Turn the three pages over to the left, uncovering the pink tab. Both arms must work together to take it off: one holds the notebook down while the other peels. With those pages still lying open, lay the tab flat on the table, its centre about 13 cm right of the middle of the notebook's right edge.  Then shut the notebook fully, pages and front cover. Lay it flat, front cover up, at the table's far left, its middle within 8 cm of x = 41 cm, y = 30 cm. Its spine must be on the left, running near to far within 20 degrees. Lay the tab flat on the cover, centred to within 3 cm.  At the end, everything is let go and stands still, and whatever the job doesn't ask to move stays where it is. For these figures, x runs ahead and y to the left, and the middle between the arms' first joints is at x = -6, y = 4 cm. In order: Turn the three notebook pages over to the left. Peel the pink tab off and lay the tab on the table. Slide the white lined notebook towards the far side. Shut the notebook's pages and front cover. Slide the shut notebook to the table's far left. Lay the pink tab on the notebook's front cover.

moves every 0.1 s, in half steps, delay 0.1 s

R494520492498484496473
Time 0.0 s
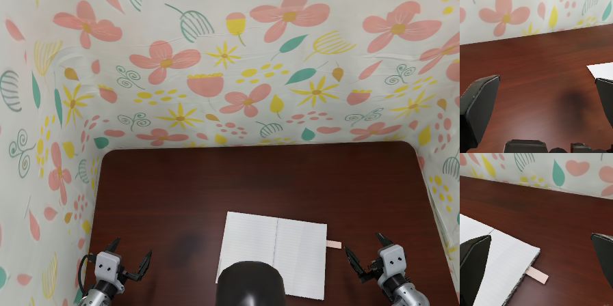C561 R573739324463529588593505537082e564747256 L436741323537527589593495462082e447752260

R487540485496470492472
R481562479493462490460
R477570477495460490471e510486465
R481562479496468492483e512484467
R477560481498468494469
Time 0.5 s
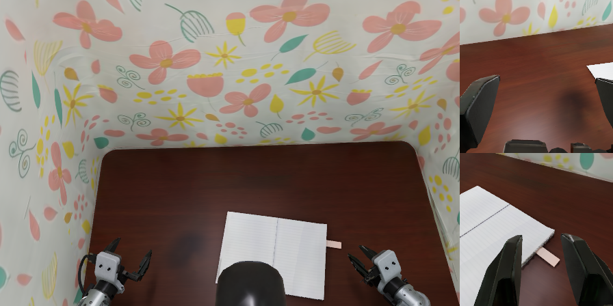C561 R570752319445537575582503558028e565746252 L436741323537527589593495462082e447752260

R477560485500468494472
R483558483500470492486
R487566483498470492500e520488503
R487570485497468490500e525484513
R487562487498472494500
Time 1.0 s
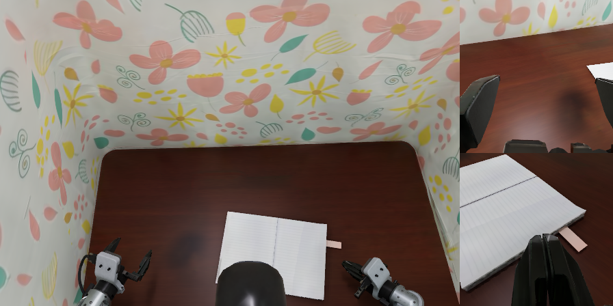C561 R566766316432542560566501575000e567745252 L436741323537527589593495462082e447752260

R489558491498474496500
R496554492498476494500
R500552492496478492500e520488539
R499546490496482494500e520486533
R502530494498486496500
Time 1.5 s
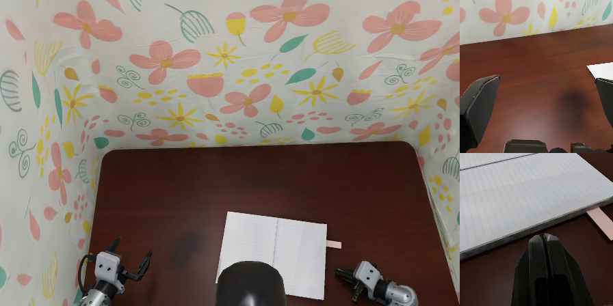C561 R564778314424546546552502585000e570743259 L436741323537527589593495462082e447752260

R500522500
R504516502
R504516500
R502516500e509490516
R502516500e509490516
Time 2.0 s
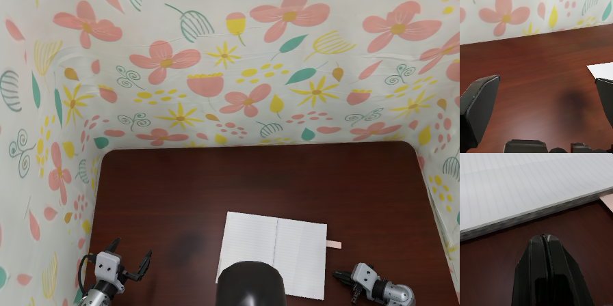C561 R563783313422546543549501587000e571742264 L436741323537527589593495462082e447752260

R502514502
R502518500
R504516494
R504516492494504500500
R503514490492504500500
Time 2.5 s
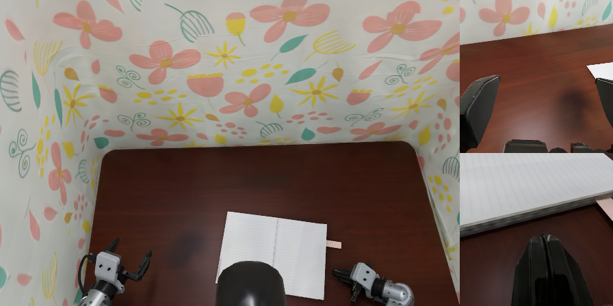C561 R564783315422544545548496588000e572741268 L436741323537527589593495462082e447752260

R501514490492504500500
R501514490490504501500
R502514492490504503500
R501514490492504502500
R503514488490504501500
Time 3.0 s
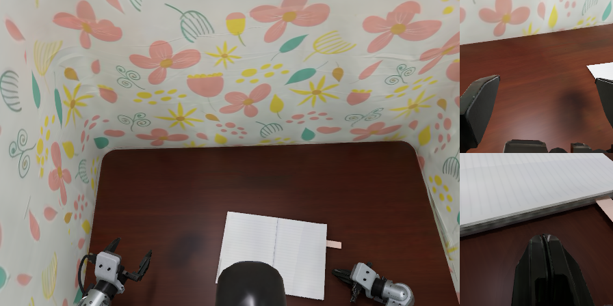C561 R564783316422544545548496588000e572741268 L436741323537527589593495462082e447752260

R501514490492504500500
R501514490490504501500
R501514490492504500500
R501514490492502500500
R501514490492502500500
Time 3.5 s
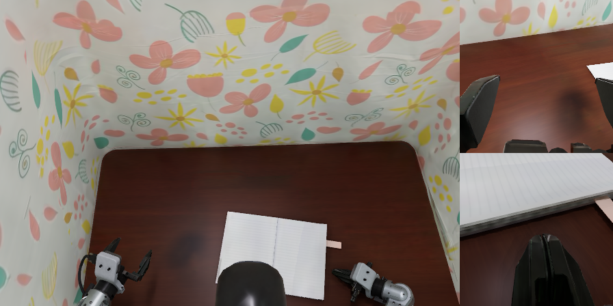C561 R564783316422544545549496587000e572741268 L436741323537527589593495462082e447752260

R501514488490502501500
R501514488490504501500
R501514490490504503500
R501514490490502501500
R501514488490502501500
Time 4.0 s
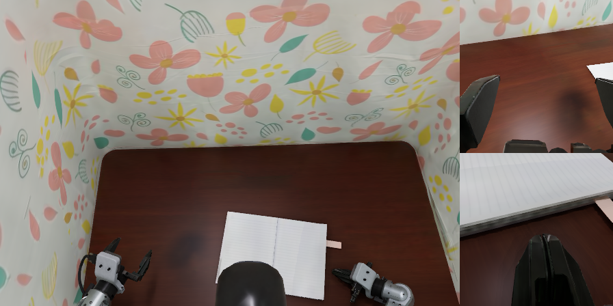C561 R564783316422543545549496587000e572741267 L436741323537527589593495462082e447752260

R501514488490504501500
R501514490492504500500
R501514490492502500500
R501514490492502500500
R501514488490502501500
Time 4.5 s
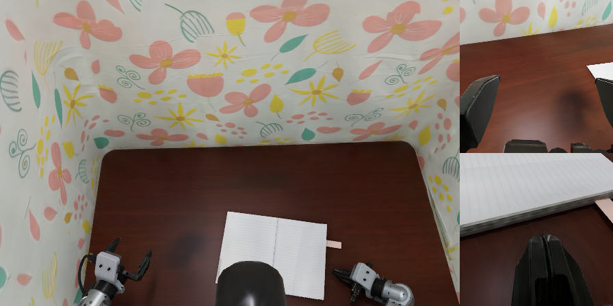C561 R564783316422544545549495587000e572741267 L436741323537527589593495462082e447752260

R501514488490504501500
R501514490490502501500
R501514490490502501500
R501514486490502501500
R501514488490502501500
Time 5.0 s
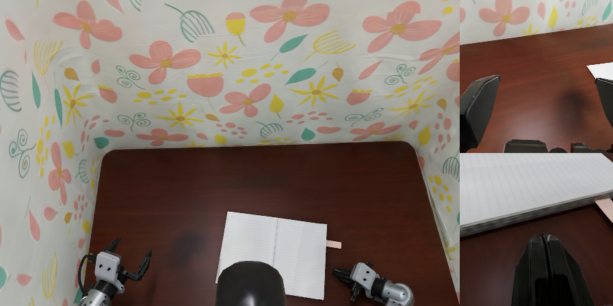C561 R564783316422544545549496587000e572741268 L436741323537527589593495462082e447752260

R501514490492502500500
R501514488492502500500
R501514488490502501500
R501514488490504501500
R501514490490504501500
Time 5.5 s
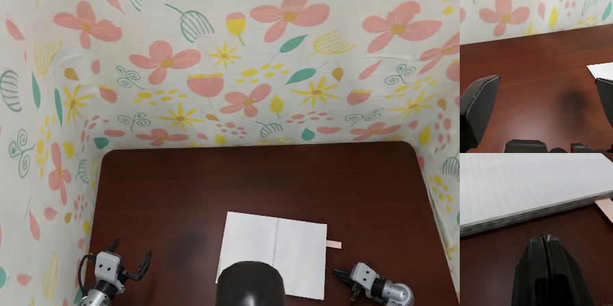C561 R564783316422544545549496587000e572741268 L436741323537527589593495462082e447752260

R501514490492502500500
R501514490492502500500
R501514488490502501500
R501514488490502501500
R501514490490502501500
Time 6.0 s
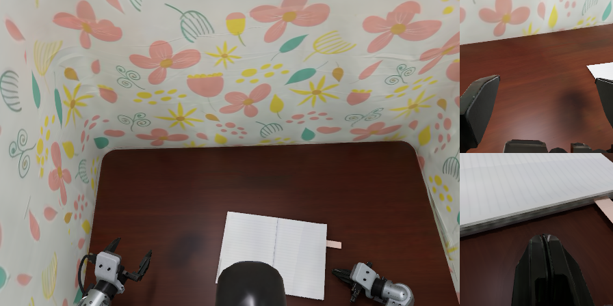C561 R564783316422544546549496587000e572741267 L436741323537527589593495462082e447752260

R501514490492502500500
R501514488490502501500
R501514488490502501500
R501514488490502501500
R488508497492502500500
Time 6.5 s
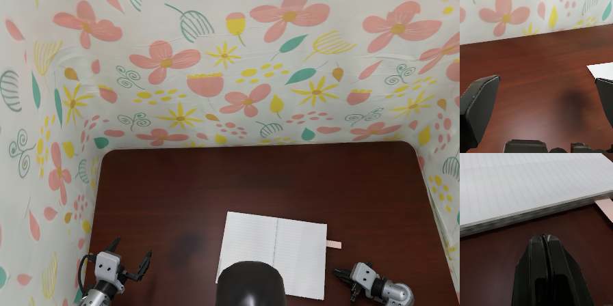C561 R564783316422544545549496587000e572741266 L436741323537527589593495462082e447752260

R476502505492502500500
R468502506492502500500
R466504504494498502500 Le491492480
R474504503 Le489490477
R480504501e508492492 L504496502
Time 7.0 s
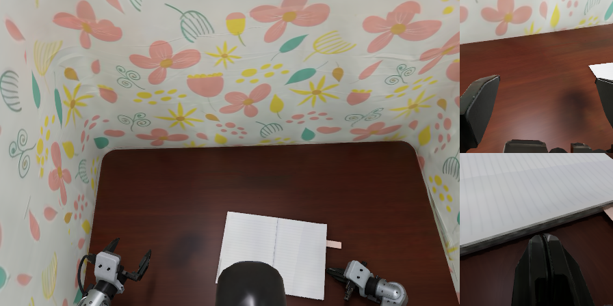C561 R559783317423544545550499587000e572742262 L436741323537528589593495463082e447752259

R486500499e513488487 L502496504
R486498497 L500500500
R486490499
R490482501
R488458505 Le493492484
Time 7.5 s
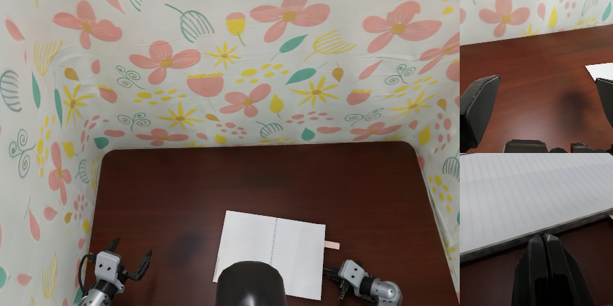C561 R556783316423546543549501587000e574740259 L436741323537526589593495462082e446751257

R487434511 Le491492484
R477416517502496498500
R469410526504492498500
R467422524504492498500
R459432522502492498500
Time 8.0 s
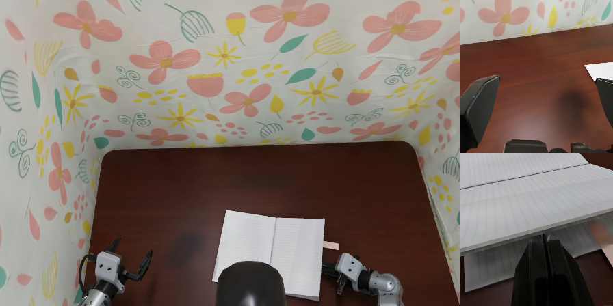C561 R551770317422548539545501589000e578734255 L437741323538527589592495462082e445750255

R453434523502492498500
R445432523502492496500
R435440522502492496500
R429450520500490496500
R425458520498490496500
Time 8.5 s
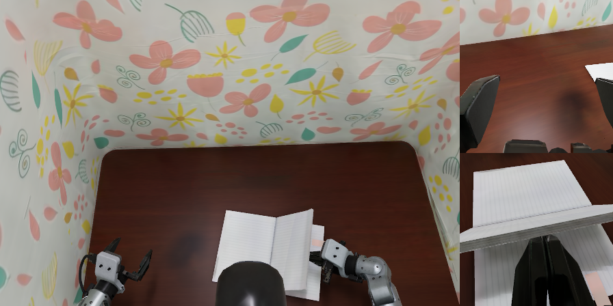C561 R538758322421551533538500592000e581730260 L437741323537526589593495462082e445750255

R449474513498494498500
R449486511498494496500
R439490516498492496500
R421488521500490496500 Le496496492
R449496511498494498500 Le496494492
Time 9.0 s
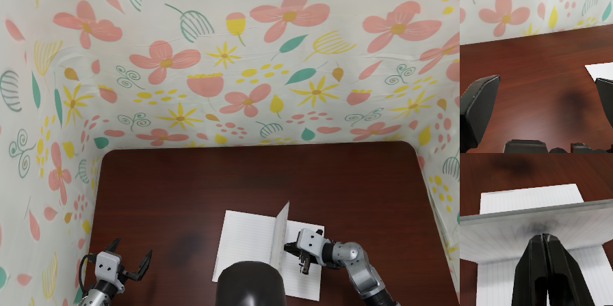C561 R524754325420553527532500595000e579731271 L436741323537527589593496463082e445750255

R450508509496494496500
R443512517498492496500
R433512522500490494500
R491510519497496482514 L528506500496504504485
R545498515495498474511 L556514503490510507485
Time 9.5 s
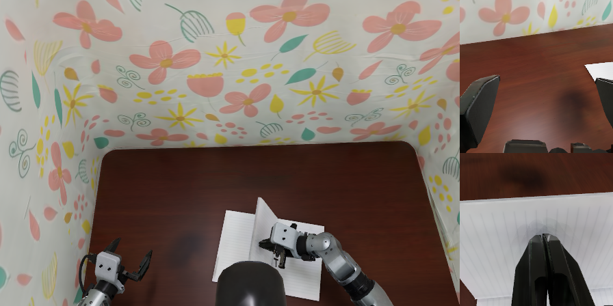C561 R512756327420557519524502597003e575732281 L437741323537527589593496462076e445750254

R581492517496500472518 L582518501490512509476
R583490517497500478511 L586522501490512507483
R583488521501500482507 L586522501490510507491
R563484522503500488500 L564516502492506506500
R563488520505500488511 L562520500492506506484
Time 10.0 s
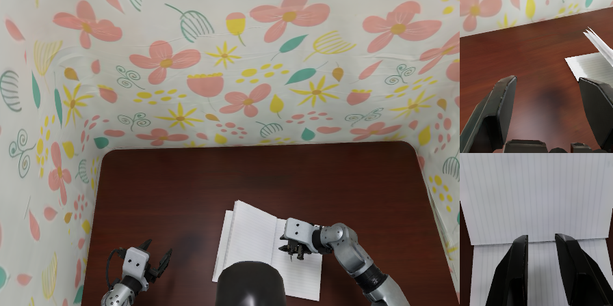C561 R529757328431571514523503597021e579725281 L455745324544535583589497454052e446750252

R569494520503498486511 L568522500492506506484
R583498523505498482506 L584522499492510506491
R565498520503500486500 L578512498496512500500
R563504518503500486507 L580508501498510494484
R567512518503500484507 L580512501498508498484
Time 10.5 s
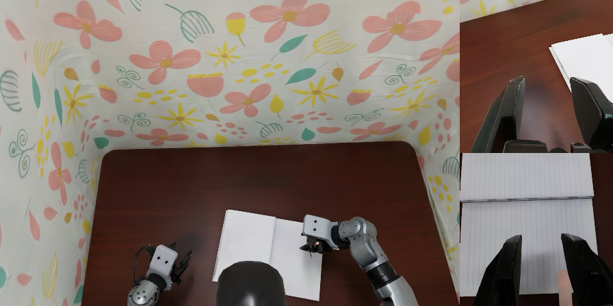C561 R542760329439578511521503598034e581721280 L467750324544542579587500451031e439743249

R579516520503498480505 L590520497494510500491
R563510518503500484500 L570516496494506498500
R563516516503500484500 L570518496492506496486
R565524516503500484500 L572522496492506500486
R571532518501498482500 L584528491490510503493
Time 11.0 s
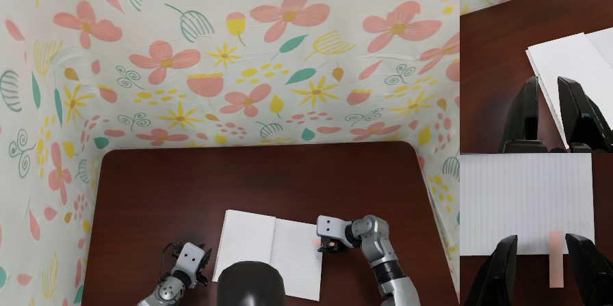C561 R556766331449585508520503598038e581720281 L483753325548545575584501446008e433739258

R553524517501498486500 L563532486488508505500
R545534513501498484500e493498518 L561534484488508507493
R539546512501500482500e489502519 L563538488488506509493e539532558
R539560514501500480500 L578536490488510509500e552536563
R531546512501500486500 L559536489488508509500
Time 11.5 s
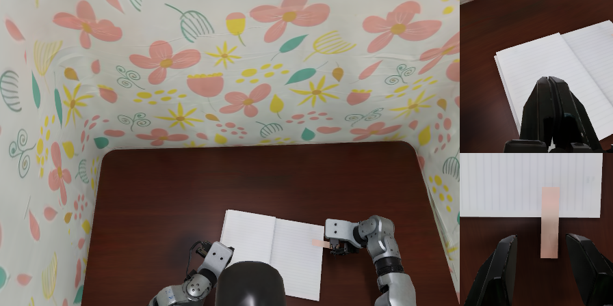C561 R565778331459591505518503598038e579722284 L499757324551550570581501441000e440746271

R521520513504500492500 L559536489488508507500
R513498513506500496500 L564536490490508509500
R507490514506502498500 L576536494492510508500
R503488514 L554530495496506508500
R503488514 L552534497496506508500
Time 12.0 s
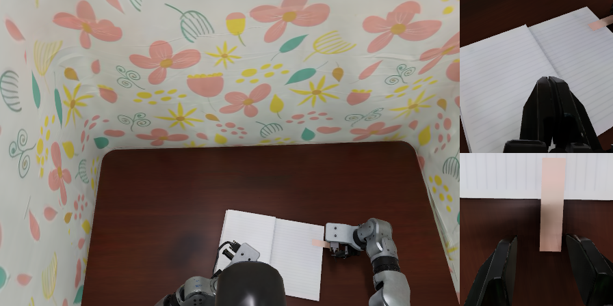C561 R567782331463593504518503598038e578724285 L514765322554557562576499435000e452752279

R503488514 L558534497496506508500
R503488512 L574534498496508506500
R503492510 L554528499496506506500
R502494506 L548534499498506506500
R502496504e502488506 L544538497498506506500
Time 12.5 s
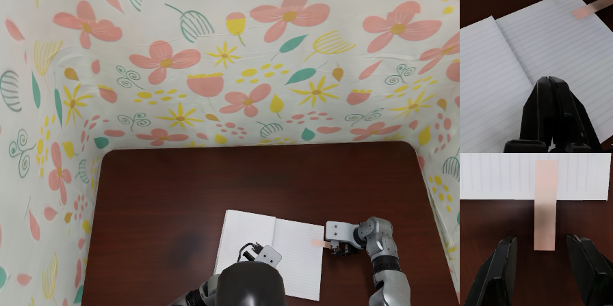C561 R567780333463593506519501598038e578723285 L525773321553563557573500432000e462754282

Re502488504 L546536497498506504500
R500502496 L540530500498506504500
R496506496 L534522500
L524512501
L514510501
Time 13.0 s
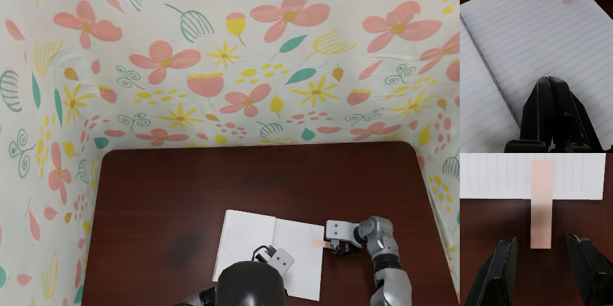C561 R568780333464593506519501598038e578722286 L532781320552567553571500430000e466754283

L510508501
L508508502
L506504504
L502508500
L498514498
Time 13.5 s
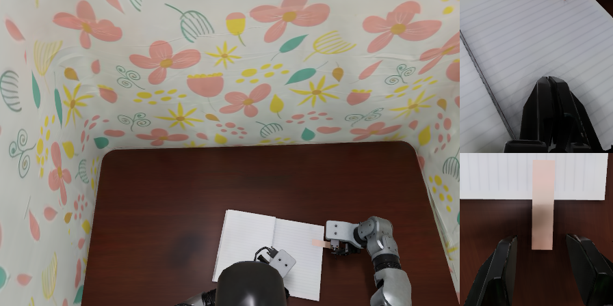C561 R567780333463593506519501598038e578722286 L533782320553565554572499430000e466754283

L496516496
L496518494
L496518494498504506500
L496514494498504506500
L496514494498504506500
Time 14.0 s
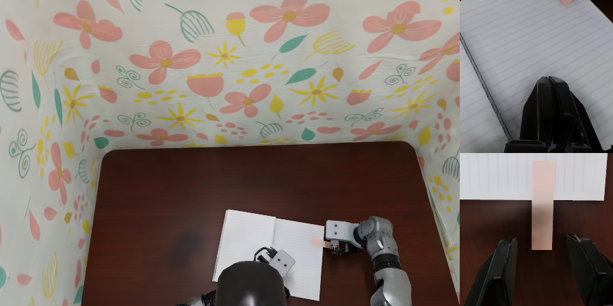C561 R567780333463593506519501598038e578722286 L533782320555563555572498431000e466754282

L498512494498504506500
L498512494498504506500
L496514494498502506500
L496514494498502506500
L496512494498502506500
L494514494498502508500
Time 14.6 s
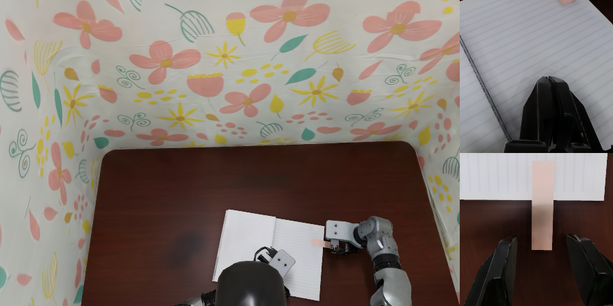C561 R567780333463593506519501598038e578722286 L534782321556563555572497430000e466754282

L494514494498502508500
L494514492498504508500
L494514492498504508500
L496514492498504508500
R494510502 L496514494500502508500
R488520507500504500500 L494514494500502508500
R490524505500504500494 L494514494498502508500
R496522500498502498494 L494514494498502506500
R500514498500500498488 L494514494498502506500
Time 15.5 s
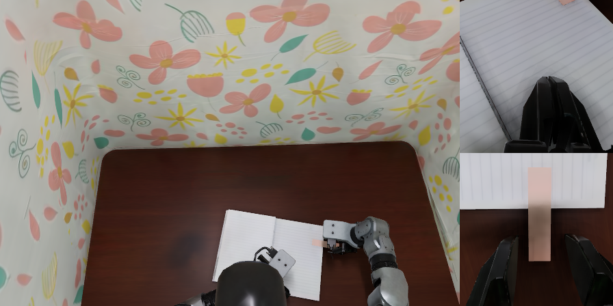C561 R566783334463592508521500598034e577723287 L534782321555562555572498430000e466754282

R498510498500498498491 L496514492498502506500
R498506496498498500481 L496512494498502506500
R498506494498498500485 L494512494498502508500
R498506494498498500490 L494514494498502508500
R498506494498498500491 L494514492498504508500
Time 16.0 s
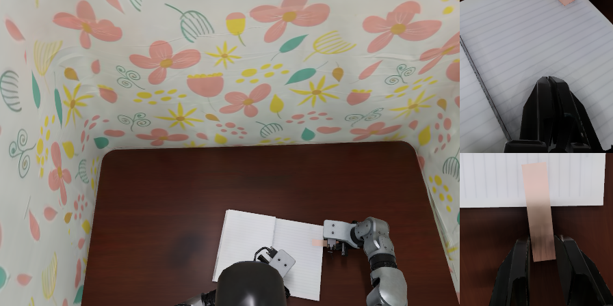C561 R566783335463592509521499598018e576724287 L534782321556562555572498430000e466754282

R498506494496498500491 L494514492498504508500
R498506496498500500492 L496514492498502508500
R498502496496500494490 L496514494498502508500
R498500496495500490490 L494514494498502508500
R500494494495500484490 L494514492498504508500
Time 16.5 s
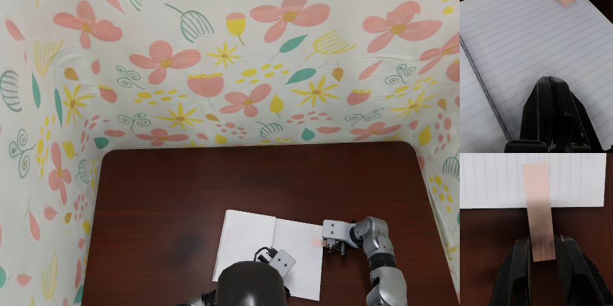C561 R566783334465593507521500598018e577723287 L534782321555562555572498430000e466754282

R500488496495500482490 L494514494498504508500
R500478496497500486490 L494514492498504508500
R504470496500500492490 L496512492498502506500
R504458496504500504490 L496512492498502506500
R502452496505500512490 L496514494498502506500
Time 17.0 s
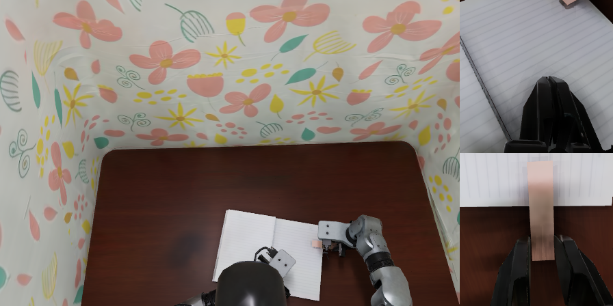C561 R566780332473596504520502598017e578721286 L534782321555563555572498430000e466754283

R496462502507500512490 L494514492498502506500
R494474506506500508490 L496514492498502506500
R496486508504500504490 L496512492498502506500
R501488510 L496514492498502508500
R500488508 L494512494498502508500
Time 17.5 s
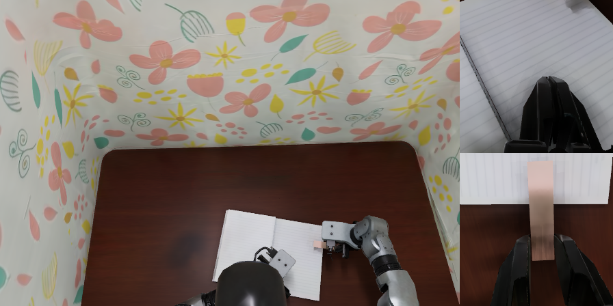C561 R566777331469595504520502598017e580719284 L534782321555562555572498430000e466754282

R500488508 L494514494498502506500
R498490508 L494512494498502506500
R500494506 L496512494498502506500
R500496504 L496512494498502506500
L494512494498502506500
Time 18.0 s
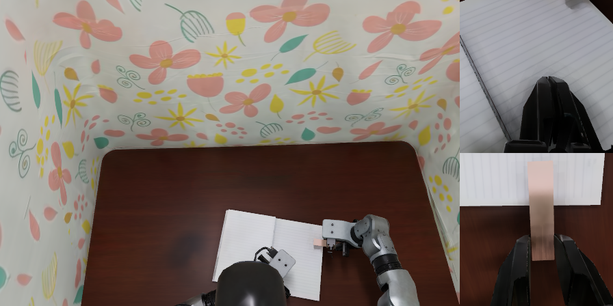C561 R566776332468595506520501598017e581718283 L534782321555563555572498430000e466754282

L494512494498502506500
L494512494498502506500
L496512494498502506500
L496512494498502506500
R518498491500518502490 L494496492498502506514
R533498482502534502490 L489480491498502506507
R551496473502546502490 L476468495505506512515
R554494471504546504490 L470454508515508511509
R558496469504546506490 L455446515521510511520
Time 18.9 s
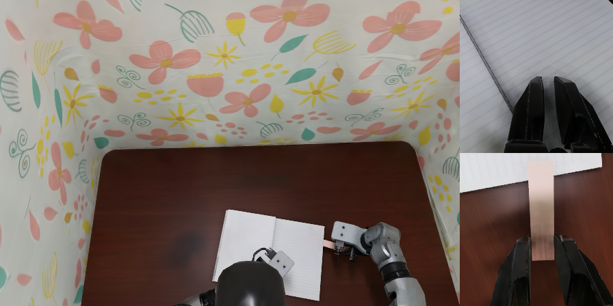C561 R575775327470595513543501590017e583716278 L528781320550567554569506428016e464753283

R556498469506544506490 L447440515523510509514
R539496482506530504490 L461452510516508505508
R541500482504530502490 L458456506516508503515
R547508475504536502490 L448456505518510505514
R543510474502530502490 L454464507516508505508
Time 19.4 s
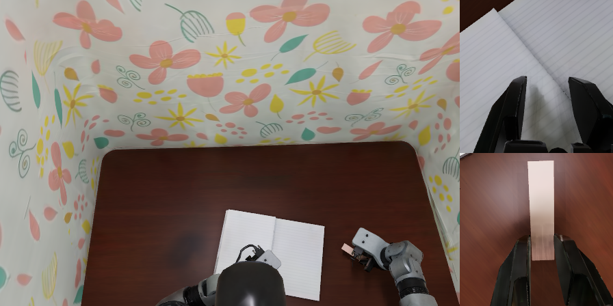C561 R585776320473594522566501575017e586713270 L515774322547565560564522426042e455750285

R541516476504532502490 L458464500516510503514
R543528474504536502490 L448466501518508505513
R537526476502532500490 L454468503516506503508e451476487
R520522491502518500490 L460462504520508501515
R508524496 L448464505522508505514
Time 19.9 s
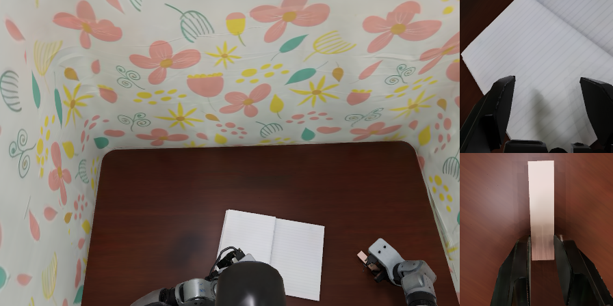C561 R592780316477593530580500560017e586713266 L504771320546564561557531424061e441743282

R506524492 L452468509520506505508
R507520488 L460466504522508501514
R505518488 L452466503524510503514
R503516490 L458470504522508503508
R503514490496498498507 L466464504522510501500
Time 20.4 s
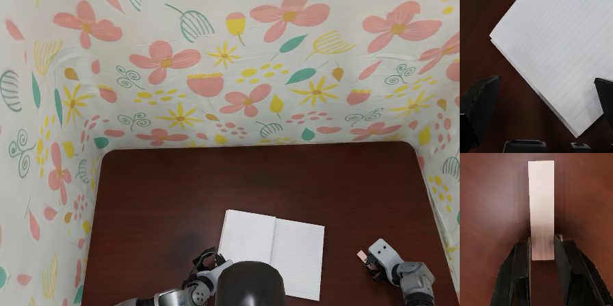C561 R592782316477592531581501558017e586715266 L488770320542562566550544426081e429730275

R505510490 L456466503524510503500
R505510488 L458470506522508505500
R503510488496500498514 L465466510524512501500
R503508488496500498514 L452468507526512503500
R501508490498500498509 L458474504522510505500
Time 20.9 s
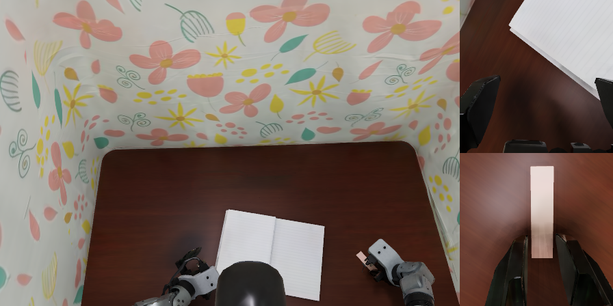C561 R592783316477592531581501559029e586715266 L474768318541560569542555428081e424714270

R502504492498500498507 L471470510524510501500
R502502496500500498506 L468474508522510501500
R502502496 L456482501518510507500
R502502498 L478484501514508501500
R502496498 L482488499512506499500
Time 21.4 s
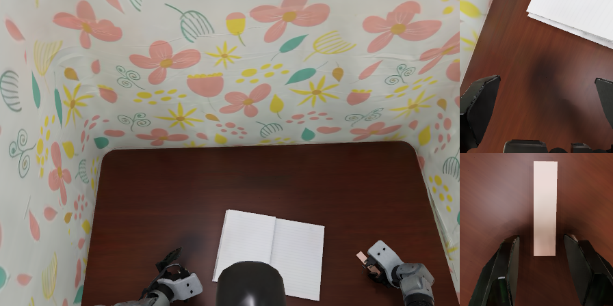C561 R592783315477593531581500559035e586715266 L466765318542553574536565433081e425701271

R502490496 L482490499510504501500
R500486498 L478492497510506503500
R498484504e500498494 L482492499508506502500
R497484510e500500496 L486494499506504502500
R499484510 L488494499506504502500
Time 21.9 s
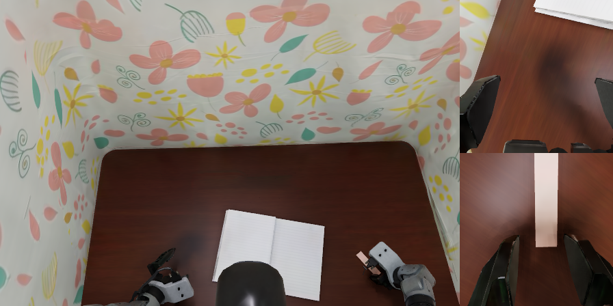C561 R593782314479593529582500558035e586714265 L461764318542550576533569436081e426699272

R496484508 L490494497506504502500
R498484506 L490494499506504502500
R496484508 L490494499504504502500
R496488508 L494496500
R496490508 L498496500
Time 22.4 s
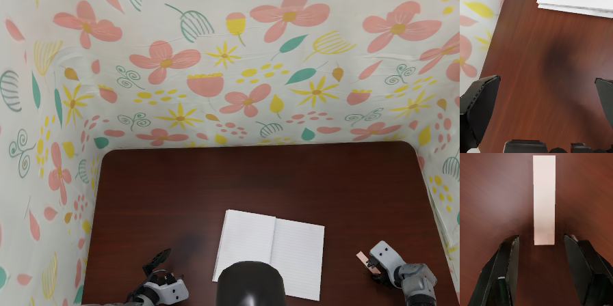C561 R593781314479593529581500558035e586713265 L458763317542549576531571437081e426698272

R498492508 L502496500
R496492508 L504496500
R498492506 L502496500
R496492506 L502496500
R498494506
